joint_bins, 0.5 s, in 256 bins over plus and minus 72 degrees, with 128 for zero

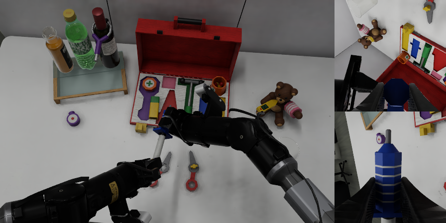R joints 34 90 -69 41 39 24, 300 8 245, 30 71 -64, -15 -63 -76, 24. L joints -69 66 -45 45 28 73, 202 30 253, 59 -54 -60, 5 76 -64, 23. Camera 4 -22 954, 42 4 -91, 10 -99 0

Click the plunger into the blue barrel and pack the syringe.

128 128 128 128 128 128 0 130 129 127 126 127 131 0
